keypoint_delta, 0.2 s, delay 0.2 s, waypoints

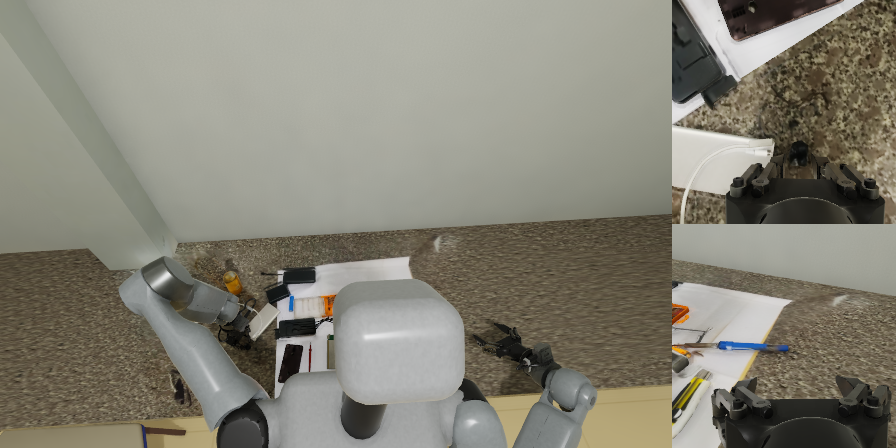R 469 1086 456, -32 58 75, 91 -3 41, 89. L -369 1233 470, 6 100 -3, -45 0 -89, 31. Camera 1248, -2 76 65, 100 3 0

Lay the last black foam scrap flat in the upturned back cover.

L500502501504500506496501493
